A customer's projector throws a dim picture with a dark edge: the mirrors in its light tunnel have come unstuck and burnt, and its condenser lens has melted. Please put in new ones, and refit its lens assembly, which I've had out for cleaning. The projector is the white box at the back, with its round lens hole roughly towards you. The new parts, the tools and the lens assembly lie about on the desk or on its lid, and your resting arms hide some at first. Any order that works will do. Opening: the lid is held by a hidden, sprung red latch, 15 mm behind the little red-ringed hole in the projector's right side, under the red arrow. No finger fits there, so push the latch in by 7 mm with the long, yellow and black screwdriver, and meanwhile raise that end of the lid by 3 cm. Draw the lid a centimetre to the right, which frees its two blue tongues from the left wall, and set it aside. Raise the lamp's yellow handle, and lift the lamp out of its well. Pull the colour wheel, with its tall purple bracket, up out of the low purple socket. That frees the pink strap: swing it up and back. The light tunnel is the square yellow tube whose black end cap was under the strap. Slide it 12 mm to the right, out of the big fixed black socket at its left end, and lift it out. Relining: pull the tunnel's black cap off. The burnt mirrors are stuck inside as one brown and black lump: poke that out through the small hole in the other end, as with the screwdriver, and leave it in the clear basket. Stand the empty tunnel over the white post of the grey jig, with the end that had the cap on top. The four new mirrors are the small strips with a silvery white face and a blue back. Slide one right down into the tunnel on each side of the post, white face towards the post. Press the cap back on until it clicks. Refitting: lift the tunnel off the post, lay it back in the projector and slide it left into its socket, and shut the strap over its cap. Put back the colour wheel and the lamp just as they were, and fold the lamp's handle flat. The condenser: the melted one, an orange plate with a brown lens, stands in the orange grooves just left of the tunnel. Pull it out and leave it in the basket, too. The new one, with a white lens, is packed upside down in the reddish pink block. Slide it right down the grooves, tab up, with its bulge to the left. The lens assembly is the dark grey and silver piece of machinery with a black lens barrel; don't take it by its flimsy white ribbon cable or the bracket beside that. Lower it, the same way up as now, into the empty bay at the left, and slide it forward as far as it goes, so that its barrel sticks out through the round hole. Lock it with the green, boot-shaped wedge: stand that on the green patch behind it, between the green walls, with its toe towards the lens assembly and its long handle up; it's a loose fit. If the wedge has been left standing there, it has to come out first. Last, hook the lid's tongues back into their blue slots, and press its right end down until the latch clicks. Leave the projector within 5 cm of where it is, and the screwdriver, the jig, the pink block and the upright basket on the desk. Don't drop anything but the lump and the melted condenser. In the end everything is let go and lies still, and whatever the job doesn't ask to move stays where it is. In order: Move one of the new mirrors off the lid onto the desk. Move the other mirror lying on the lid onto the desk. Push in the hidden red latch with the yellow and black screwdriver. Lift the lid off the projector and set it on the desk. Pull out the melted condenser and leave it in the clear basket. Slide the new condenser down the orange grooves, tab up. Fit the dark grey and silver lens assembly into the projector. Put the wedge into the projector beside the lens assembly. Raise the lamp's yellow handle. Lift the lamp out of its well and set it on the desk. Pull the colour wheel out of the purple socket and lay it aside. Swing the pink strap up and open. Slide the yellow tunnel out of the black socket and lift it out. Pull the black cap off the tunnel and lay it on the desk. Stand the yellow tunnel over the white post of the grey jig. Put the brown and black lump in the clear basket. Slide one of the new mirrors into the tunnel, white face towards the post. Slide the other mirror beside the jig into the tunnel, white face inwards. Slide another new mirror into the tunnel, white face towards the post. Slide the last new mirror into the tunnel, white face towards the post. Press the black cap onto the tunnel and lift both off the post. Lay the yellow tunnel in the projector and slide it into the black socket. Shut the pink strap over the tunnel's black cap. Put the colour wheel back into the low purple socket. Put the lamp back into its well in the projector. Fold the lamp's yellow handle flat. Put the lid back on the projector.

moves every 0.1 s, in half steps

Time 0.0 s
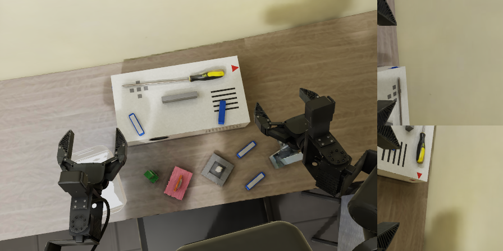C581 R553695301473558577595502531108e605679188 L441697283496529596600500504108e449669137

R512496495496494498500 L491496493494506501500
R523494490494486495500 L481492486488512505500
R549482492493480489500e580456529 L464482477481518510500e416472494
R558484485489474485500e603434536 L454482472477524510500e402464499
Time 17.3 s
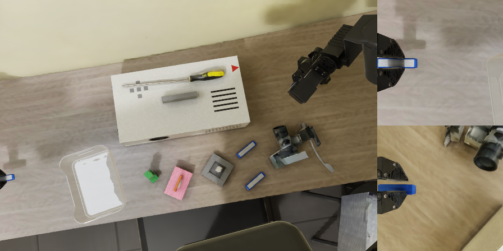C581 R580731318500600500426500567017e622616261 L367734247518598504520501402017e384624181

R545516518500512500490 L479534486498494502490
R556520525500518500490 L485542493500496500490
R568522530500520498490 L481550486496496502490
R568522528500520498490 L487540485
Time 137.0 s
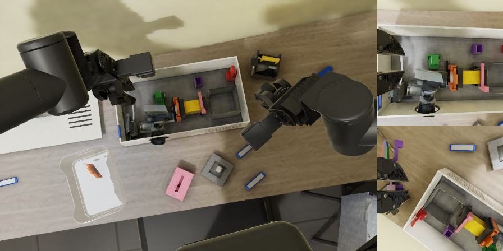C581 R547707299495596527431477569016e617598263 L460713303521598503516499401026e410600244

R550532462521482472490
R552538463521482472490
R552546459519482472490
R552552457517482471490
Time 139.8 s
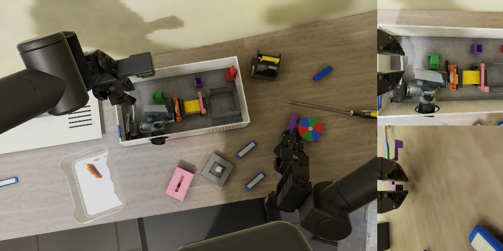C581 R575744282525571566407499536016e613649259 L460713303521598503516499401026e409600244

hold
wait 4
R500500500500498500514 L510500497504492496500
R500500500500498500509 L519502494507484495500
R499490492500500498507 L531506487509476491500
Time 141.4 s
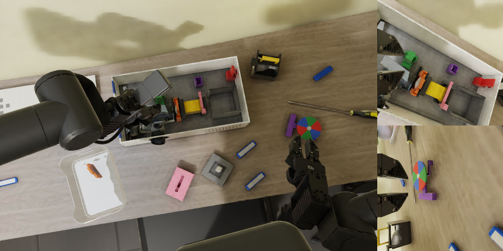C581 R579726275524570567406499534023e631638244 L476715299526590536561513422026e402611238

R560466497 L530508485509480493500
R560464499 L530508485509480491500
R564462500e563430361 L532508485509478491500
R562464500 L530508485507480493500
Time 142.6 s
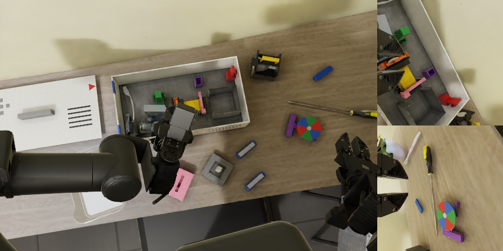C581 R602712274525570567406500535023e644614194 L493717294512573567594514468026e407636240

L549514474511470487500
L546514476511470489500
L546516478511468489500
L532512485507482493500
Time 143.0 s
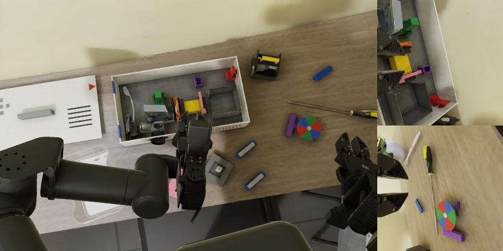C581 R602712274525570567407500536023e644614194 L502719290501565576599508492026e419654240

L528512484505486492500
L521504492509480493500
L530510485507482493500
L501520484498480496500e528616366
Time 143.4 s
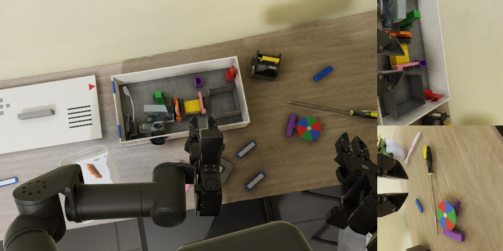C581 R602712274525570567407500536023e644614194 L507719289495560580600505503026e425672227

L499522484496484496500e532564417
L511508493503488494500
L515510491503490494500
L515510493502490496500
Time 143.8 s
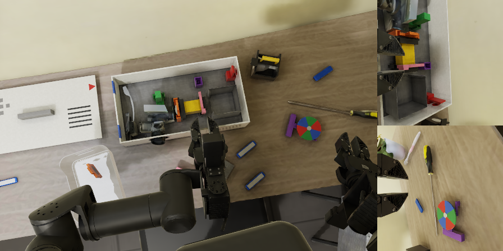C581 R602712274525570567407500536023e644614194 L508720287491559580599502510026e430680216

L513508493502490496500e538532455
L513510491502490496500e536528457
L509508493500494498500
L504506496
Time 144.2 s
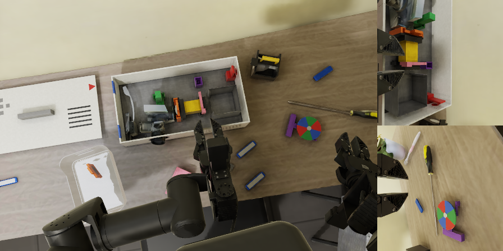C581 R602712274525570567407500536023e644614194 L510722286487557581599500516026e436685209

hold
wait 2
L499506508
L499512516
L498518526
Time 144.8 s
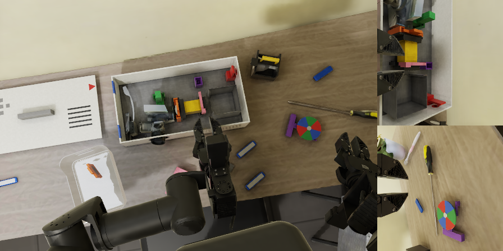C581 R602712274525570567407500536023e644614194 L509724289487557581599500516026e436685209

L497522534498500500500e513506491
L495522536e513508489
L493522530
L496516522
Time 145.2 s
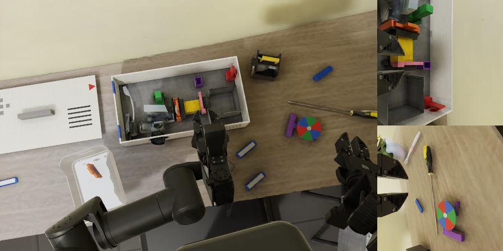C581 R602712274525570567407500536023e644614194 L508728295487558580599500516026e438686209

L499510516
L501504510500500498482
L502500504500500498482
L502500500500500500487
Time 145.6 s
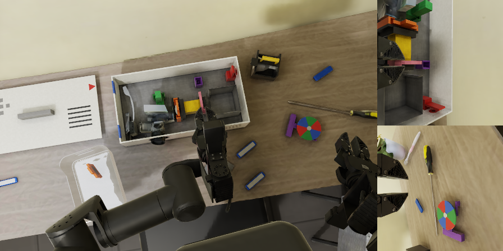C581 R602712274525570567407500536023e644614194 L509729296488558580599499516011e439686209

L498500500
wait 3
L498496502492500499500
L498492502484500499500
L498486504476500496500e509498513
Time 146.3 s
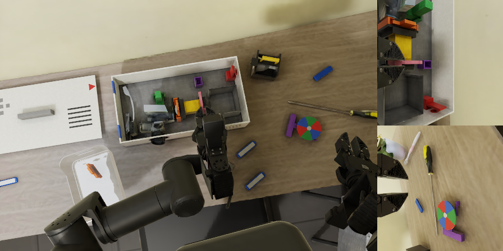C581 R602712274525570567407500536023e644614194 L509728296489565575599500515010e439685212

L497484506470498495500e514498519
L497482508467498493500
L497480512465500493500
L495480514464500495500
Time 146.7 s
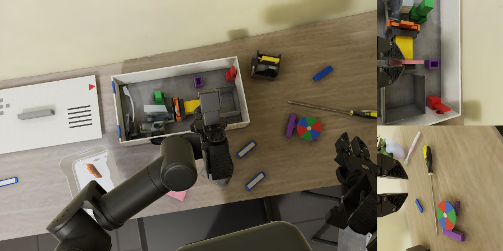C581 R602712274525570567407500536023e644614194 L509726297492581558599499514010e445685215

L494486518477500488500e655538428
L495490514483502490500e647536429
L492500503485496487500e607522446
L495510493491494491500
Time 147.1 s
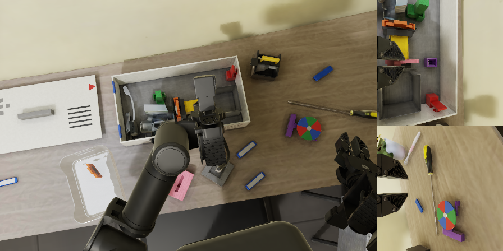C581 R602712274525570567407500536023e644614194 L509723300497585552599495513011e461689208

L496508496
L494506497
L494506497
L494506497
L494506497
L496506498
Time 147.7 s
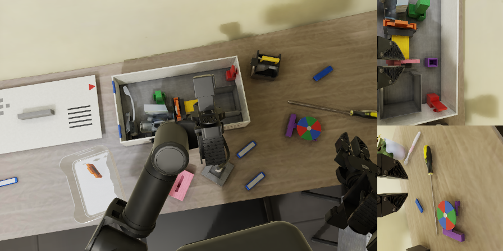C581 R602712274525570567407500536023e644614194 L509723299497586552599495514011e462689207

L496506498498498502515
L494506497498498502515
L496504498500500502511
hold
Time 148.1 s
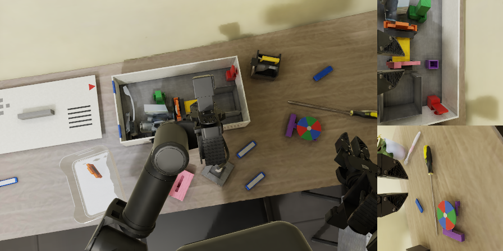C581 R602712274525570567407500536023e644614194 L508724299496586551599496514024e462689207

hold
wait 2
L501508494497500494500
L501514488493500489500
L500522482489498485500
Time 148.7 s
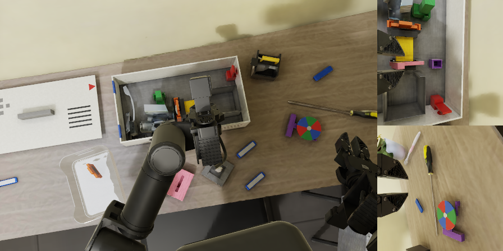C581 R602712274525570567407500536023e644614194 L508726297500588548599492514024e460690206

L502522482488498483500e449498505
L499522484489500485500e437494512
L494510495497500494500
L501508494497500494500
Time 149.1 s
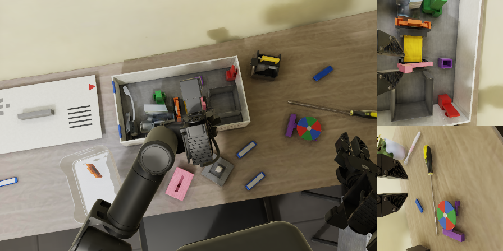C581 R602712274525570567407500536023e644614194 L508729295508590543597484515024e452689207

L501510492493500491500e463492511
L499512490493500491500e452490516
L496510496495500493500
L503510492495500491500
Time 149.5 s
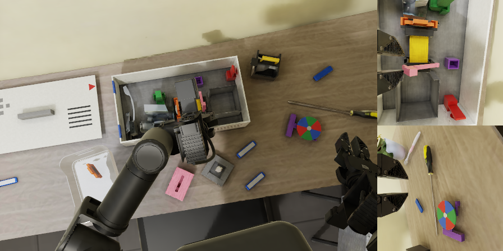C581 R602712274525570567407500536023e644614194 L508731293514591539596479516024e446688209

L500508496497500494500e465490511
L498506496e467490513
hold
L504496500
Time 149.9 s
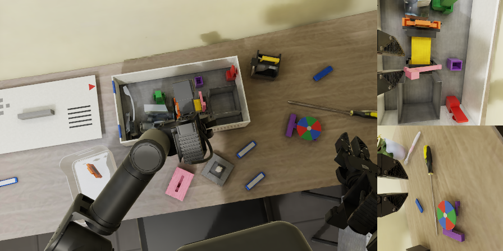C581 R602712274525570567407500536023e644614194 L508733292515591538596478516024e442687210

L502498502
hold
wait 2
L508500503500498498482
L516502503500500498482
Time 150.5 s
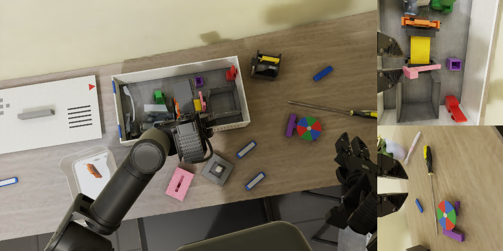C581 R602712274525570567407500536023e644614194 L509733292515591538596477517014e442687210

L514502501500500500488e491492515
L506500501e487492515
L499494512500502498500
L500488520
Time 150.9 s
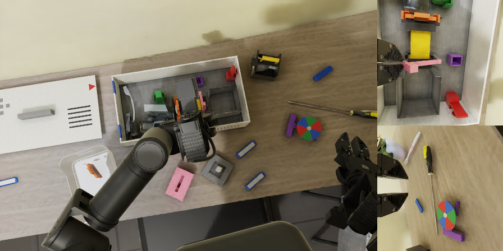C581 R602712274525570567407500536023e644614194 L510732293517591537596476516005e440685213

L493472528504498498500
L495460528508498501500e471480531
L494452540512496501500e466474541
L490458543512498503500
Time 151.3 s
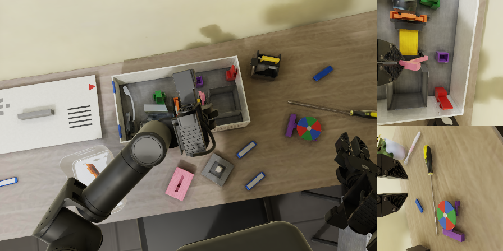C581 R602712274525570567407500536023e644614194 L510726299516589542595475516005e437682218

L490468541510498503500
L491478535508498501500
L491484531506498501500e484480527
L494490520e480480524
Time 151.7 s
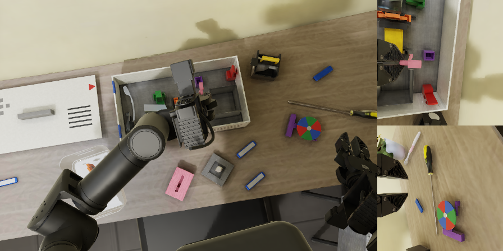C581 R602712274525570567407500536023e644614194 L509722304516588545595474516005e435680222

L494494520504498502500
L494496520
L494496520504498502500
L494496518e486486517
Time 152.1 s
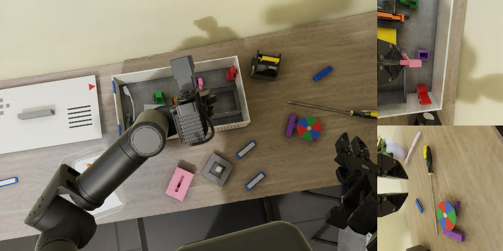C581 R602712274525570567407500536023e644614194 L508721307515587547595475516005e434678225

L494498518504498500500e484482519
L494498520
L495498514
L495498510
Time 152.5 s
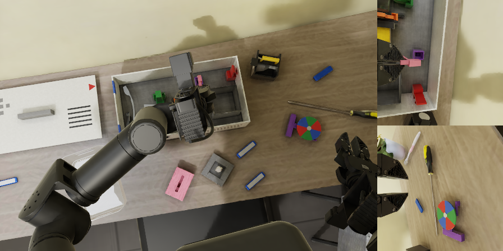C581 R602712274525570567407500536023e644614194 L508721310515586548595474516005e432676227

L495498506
L496498504
L496498504
L496498504
L496498504
L496498504
L498498504
L498498504
L497486492
L494474479
L493470471502510502540
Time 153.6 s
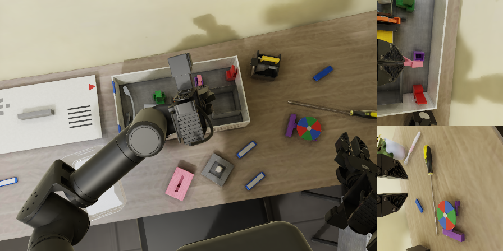C581 R602712274525570567407500536023e644614194 L507718307514586549596475515009e431675227

L495472465500520504540
L496484478499530508536e455456526
L495498491499536508518e454444540
L490506499499540512508
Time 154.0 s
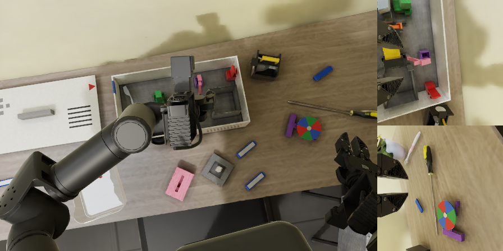C581 R602712274525570567407500536023e644614194 L505716304520587544598480494048e423668231

L490506497497538510500
L492504497497538510500
L490506497499536510500
L494506495499538510500
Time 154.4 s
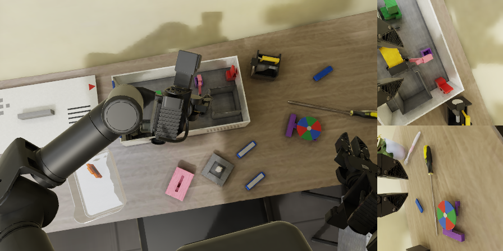C581 R602712274525570567407500536023e644614194 L504717303525589537594487468050e420660237

L492508495497538510500e493452535
L492506497497536510500e497452536
L488506499499538512500
L492508495499538510500
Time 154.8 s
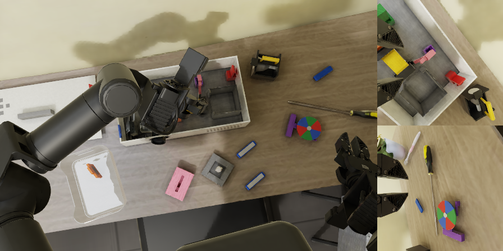C581 R602712274525570567407500536023e644614194 L502718303528592529582493444050e420651244

L494506495497538510500
L495506493497538510500
L496504496497538510500
L497506492497538510500e503442530
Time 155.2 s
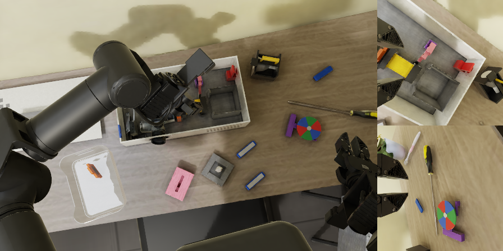C581 R602712274525570567407500536023e644614194 L500719302528594519565496424050e423645249

L495506491497538510500e501434530
L486506495499538512500
L490508495499538510500
L495508491497538510500
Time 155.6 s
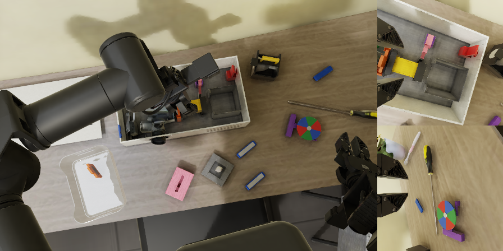C581 R602712274525570567407500536023e644614194 L498721302526596511542499409050e423634253

L491508489497538512500e512442521
L493508491499540512500e514442519
L489508493499540512500
L493508491497522508500
